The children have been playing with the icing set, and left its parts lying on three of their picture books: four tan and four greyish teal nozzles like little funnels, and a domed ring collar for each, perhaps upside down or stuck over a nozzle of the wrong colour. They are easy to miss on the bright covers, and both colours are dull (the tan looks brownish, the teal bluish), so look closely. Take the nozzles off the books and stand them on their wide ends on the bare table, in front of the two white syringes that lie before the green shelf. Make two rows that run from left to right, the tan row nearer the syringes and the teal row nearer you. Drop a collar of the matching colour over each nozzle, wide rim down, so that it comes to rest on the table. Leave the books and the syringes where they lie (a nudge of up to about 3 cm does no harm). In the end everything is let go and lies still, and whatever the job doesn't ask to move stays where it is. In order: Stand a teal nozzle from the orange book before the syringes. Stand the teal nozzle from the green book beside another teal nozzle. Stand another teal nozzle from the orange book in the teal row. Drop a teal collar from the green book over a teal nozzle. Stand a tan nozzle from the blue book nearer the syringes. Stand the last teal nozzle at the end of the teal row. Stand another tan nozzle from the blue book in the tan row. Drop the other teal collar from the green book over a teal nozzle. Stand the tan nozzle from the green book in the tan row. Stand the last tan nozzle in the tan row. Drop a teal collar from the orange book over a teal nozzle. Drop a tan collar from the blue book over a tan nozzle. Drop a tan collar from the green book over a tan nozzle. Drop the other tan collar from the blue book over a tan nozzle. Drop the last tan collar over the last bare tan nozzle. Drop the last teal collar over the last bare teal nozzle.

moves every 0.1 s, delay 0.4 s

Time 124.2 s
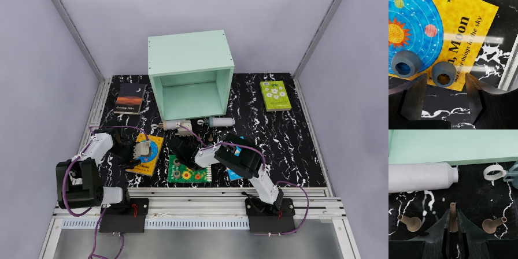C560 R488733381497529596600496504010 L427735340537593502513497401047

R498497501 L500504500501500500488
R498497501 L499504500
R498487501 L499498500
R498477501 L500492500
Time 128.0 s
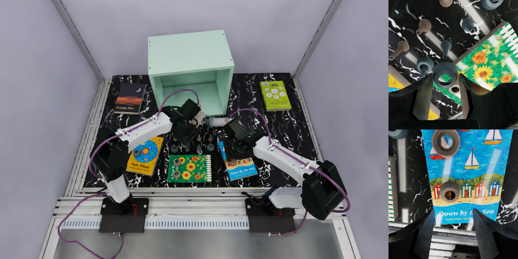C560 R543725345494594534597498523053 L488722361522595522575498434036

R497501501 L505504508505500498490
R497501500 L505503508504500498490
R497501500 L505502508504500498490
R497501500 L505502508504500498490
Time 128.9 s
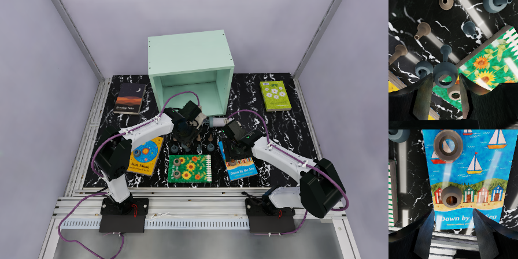C560 R543726346493593535597498523053 L489724362522595523576498435036

R498501499 L503501505503500499490
L503501505503500499490
L503501505503500499490
L503501505503500499490
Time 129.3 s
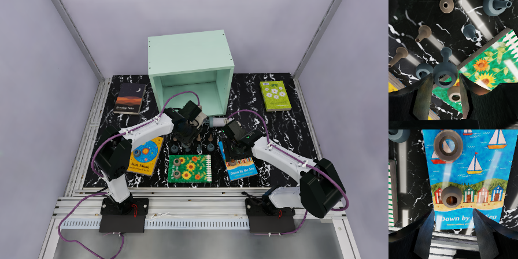C560 R543726346493593535597499523053 L489725362523594524576498435036

L503501505503500499490
L502501504
L502501502
hold
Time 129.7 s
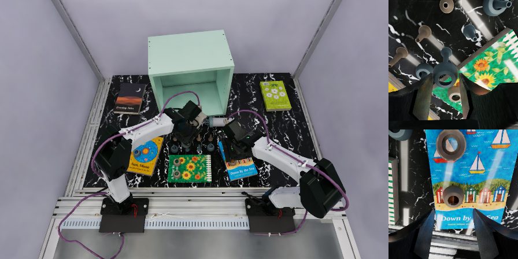C560 R542727345491594534597500524053 L489725362523594524576498435036

hold
hold
hold
hold
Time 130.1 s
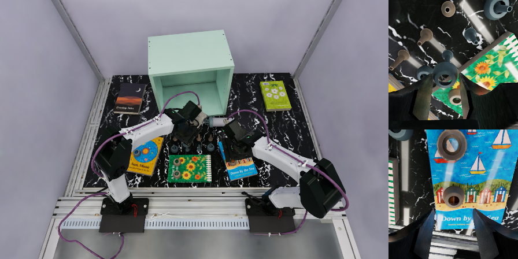C560 R542727345491594534597500524053 L490725363523594526576499435036

R500510502 L500510500
R500520503 L500519500
R500526503 L499526500
R499526503 L501529501
R497518505 L503527503
R496512506 L504525505
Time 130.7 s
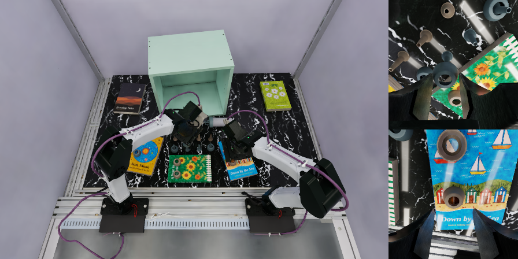C560 R543729345491594534597501524053 L490727363523594526576499435036

R496508506 L502524503
R497506504 L502519503
R498505502 L504509504
R499503501 L504504505
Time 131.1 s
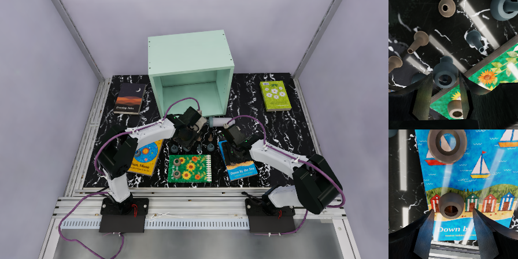C560 R543736345492594533597500524053 L489736363523594525576499435036

R499503501499500499471 L504501504501500498514
R500503500499500499471 L502501503501500499512
R500503500499500499478 L501501501500500500511
R500502500499500499487
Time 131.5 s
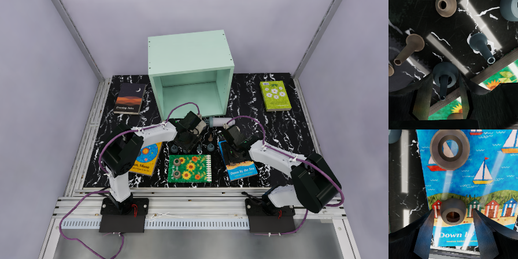C560 R542736346491593535597501524053 L489741363523594526576499435036

R500502500499500499487
R500502500499500499487
R500496500 L500488500
R500490500 L500476500
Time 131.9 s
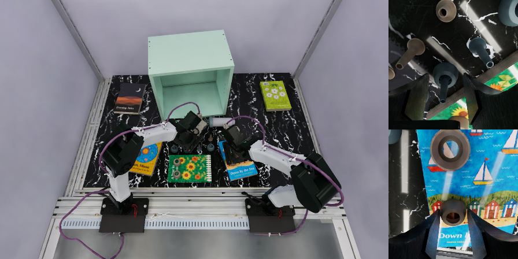C560 R542737346491593534597501524037 L490741363523594526576499435048

R500476500 L500454500
R500463500 L502432502
R492455510500495500490 L496429493502495498506
R486454517501489500490 L486436480503489497506
R488466515500489500490 L481456474501488499505
R486479515498487498490 L475475466499487501500
R485488516496487497490 L470489462497487502500
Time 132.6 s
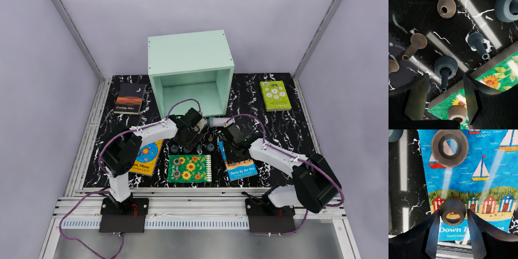C560 R541728348490593535597501526037 L490729363523594527577500436051

R480488522496486498490 L465496455497486503500
R482487520498489500490 L472491465498488501500
R480488524499488500490 L479488474501486500500
R477489526499486500490 L482491479501485499500
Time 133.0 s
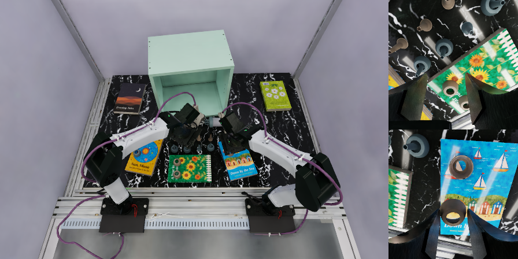C560 R537723353487593534594500535037 L486721356521593530582499443053

R475491528499486500490 L481497480500485501500
R473490531499485500490 L486505486500489501500
R474488531499484500490 L493510495500492500500
R474486530500485501490 L497513500501495500500
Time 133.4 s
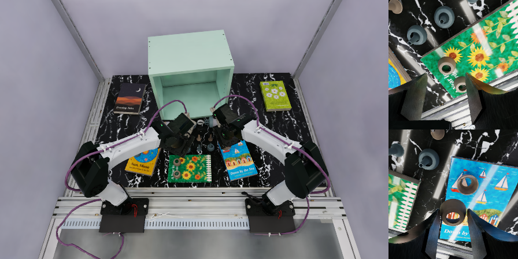C560 R531721361485594532590499544037 L480720347518593531588499452053

R477486525500483501490 L501512503502497499500
R482486519499481500490 L504512506502498499500
R487496512498484500490 L503509505
R491504508498489500490 L502505504
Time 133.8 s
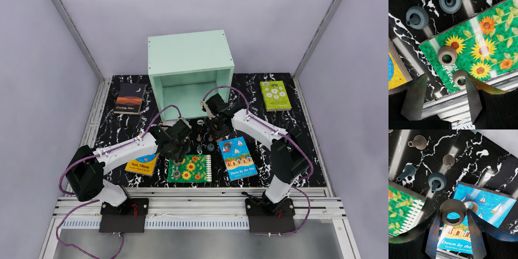C560 R523719372481594530583499556037 L477724342513594530591500460053

R495512501497494500490 L501501503
R495512501498497500490 L500499503
R495511502 L499499502
R494511503
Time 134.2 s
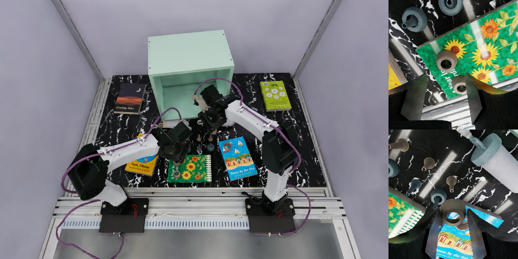C560 R518718377477593527574499567037 L478727343514594531592500460053

R495512502
R495513502
R495513501
R495510501
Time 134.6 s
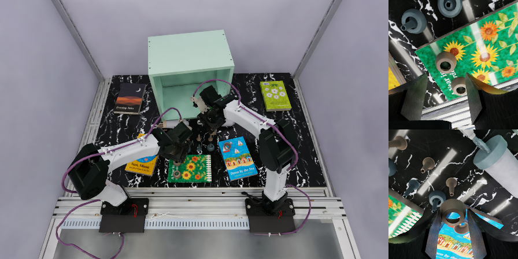C560 R518721378477594525573499568037 L478727344514594532592499460053

R496507501
R496505500
R496504500
R497504499
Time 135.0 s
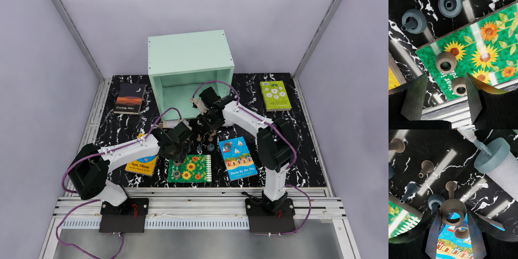C560 R518724378477594525573500568037 L478727344514594532592500461053

R497504499
R497504499
R497504499
R497504498
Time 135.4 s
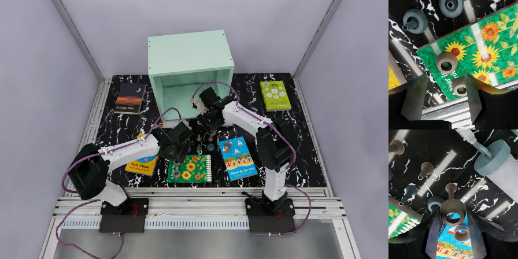C560 R517724379477594526573499568037 L478727344513594532592500461053

R497504498
R497504499
R497504499
R497504499
R497504499
R497504498
R497503499
R498502499
R498501499
R498500499
R498500499
R498500499
R498500499
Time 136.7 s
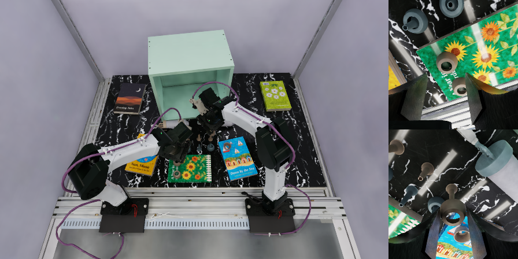C560 R517725378476594525573500569037 L478727344514594532592500461053

R498500499
R498501499
hold
R498510501 L501509501
R497520502 L501518502
R497529502 L501523501
R498532501 L502525502
R497529502 L503523503
R496525503 L503520503
R495519505503499502490 L503515502
R496516504502499502490 L503512502
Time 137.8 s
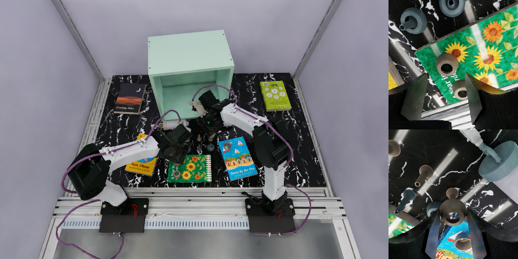C560 R517733378477595523573501569037 L477731343514593533592500461053

R498513502 L502510501
R497507502 L500509500
R497502502502500501514 L500509499498500502470
R498500502501500501511 L499508499498500502470
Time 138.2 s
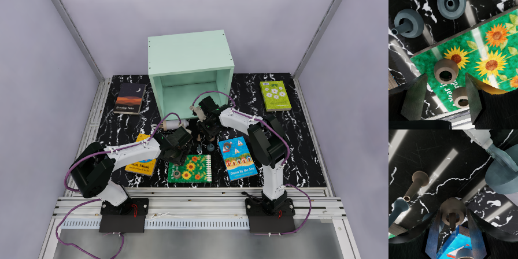C560 R517740378477594524573501569037 L478734344515593533592499461053

R499500500501500500510 L499508499498500502478
L499508499498500502491
L499508499498500502491
L499508499498500502491
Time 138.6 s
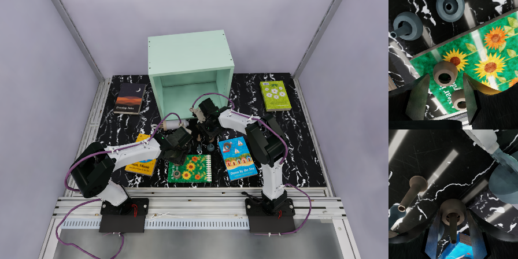C560 R516742379476594524572501569048 L478735344515593534592499461034

R500488500 L500502499
R501476500 L500495499
R501454500 L500481499
R500432501 L500468499
R503426494499507500508 L500469500
R511430482496514499508 L501475500
R522451465491520497506 L498484498
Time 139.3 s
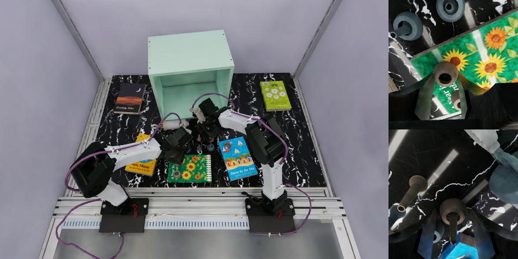C560 R517741378477595522572501569048 L478734344515593533592499461034

R530469455488524495500 L499488498
R526480462490520495500 L501487500
R528486465490520494500 L506477512501504498490
R529489467490521494500 L510468523501509498490
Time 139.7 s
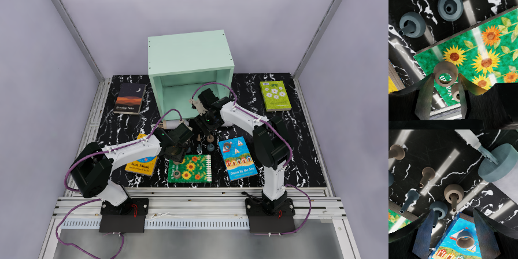C560 R517724377477595522577503564055 L478730344513594532592501461034

R526491473492518495500 L512467524502509498490
R526490477492518495500 L513474530501511499490
R526488484493519495500 L511486529498513502490
R527488487493520495500 L512489534496514502490
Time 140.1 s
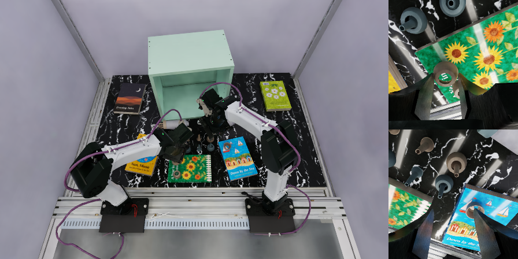C560 R523722368485597516587506550055 L478727346513594532592501460033

R529488489492520495500 L514487540497515501490
R529488492492520495500 L516485540498516500490
R527488494492519495500 L517485537499516500490
R524487496491521494500 L515486531498517500490
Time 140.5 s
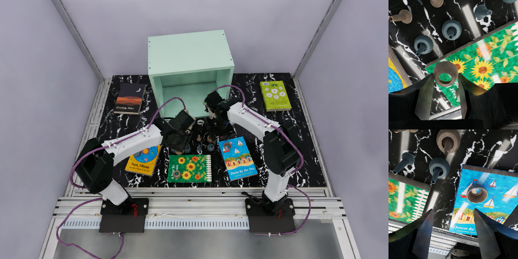C560 R528722363490599510593506536055 L482722357516593533589500454033

R519486498490522494500 L512486526498518500490
R513488499492518495500 L507488515498515500490
R509499498493513495500 L505498507498511500490
R506506496495508496500 L504506501497508500490
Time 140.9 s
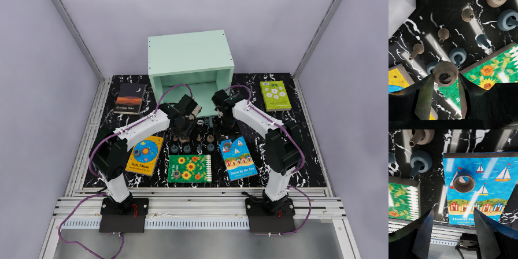C560 R535721363495600504598505519055 L487719371520593531583501445033

R504509498497505497500 L506511500497506500490
R503510499498503497500 L506513501498505500490
R504510499498503497500 L506511503499504499490
R504511499498503497500 L507509503500503498490
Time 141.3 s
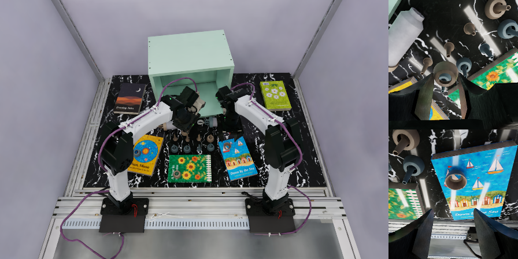C560 R537721364497600499600503506055 L488718375522593529578501438033

R503511499498503497500 L506511502499503498490
R504510499498503498500 L506513501499503499490
R503510500499502498500 L505513501499503499490
R504507499499502498500 L505510501499503499490
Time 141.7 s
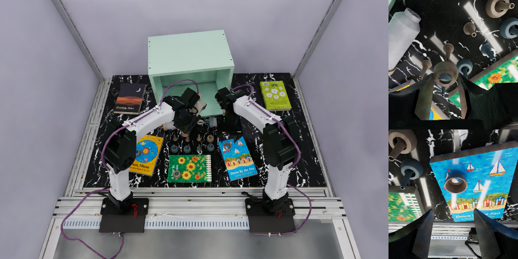C560 R537724364498600498600502505055 L488721376521594528577501437033

R504504498499502498500 L504507501499503499490
R504502498498502498500 L505504500499503498490
R505501497498502497500 L504503500499503499490
R505501497498502497500 L504503499499503499490
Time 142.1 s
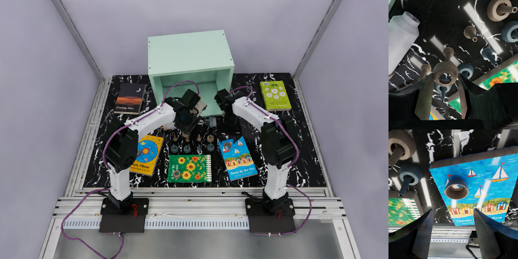C560 R536726365498600498600502505055 L489724376521594528577501437033

R505501497498502497500 L503503499499503499490
R505500497498502498500 L503503499499503499490
R505500497498502498500 L503503499499503499490
R505500497498502498500 L503503499499503499490
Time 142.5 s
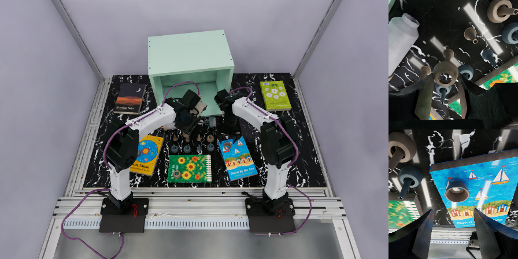C560 R536727365498600498600503505055 L489724377521594528577501437033

R505500497498502498500 L503503498498503499490
R505500497498503498500 L503503498498503499490
R504500497498502498500 L503503498
R504500497499502498500 L502502499
R503499497 L502502499
R503499497 L502501499
R504499497 L502501499
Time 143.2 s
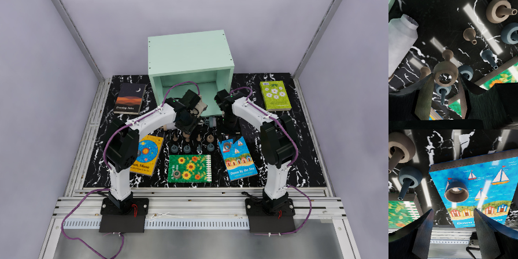C560 R536727365498600498600502504055 L489725377522594528577501436033

R504499497 L502501499
R504499497 L502501499
R504499497 L502501499
R504499496
R503499497
R503499498
R502499498
R502499498
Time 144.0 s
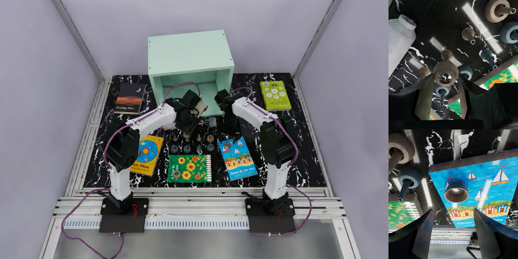C560 R536727365498600498600502504055 L490725376523594526576500435033

R502499498
R502499498 L500498501
R503509499 L500504504
R505519500 L500510507
